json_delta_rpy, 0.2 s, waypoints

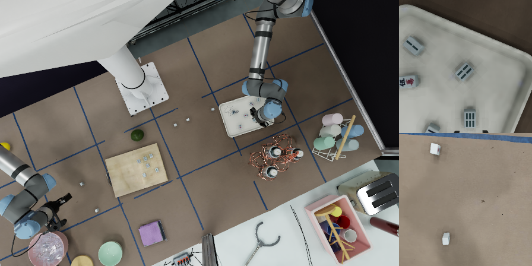R 425 -621 146, -26 -2 -97, 7 -100 0, 88. L 476 551 61, 0 -1 -100, 96 26 0, 28. Camera 521 155 1396, -8 4 -100, 42 91 0

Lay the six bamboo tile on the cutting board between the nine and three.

{"right": {"position": {"x": -0.1, "y": -0.7, "z": -0.5}, "rotation": {"roll": -0.2, "pitch": 0.2, "yaw": 0.1}}, "left": {"position": {"x": -2.2, "y": 6.5, "z": -41.7}, "rotation": {"roll": 0.1, "pitch": 0.0, "yaw": 0.1}, "grip": 0.33}}
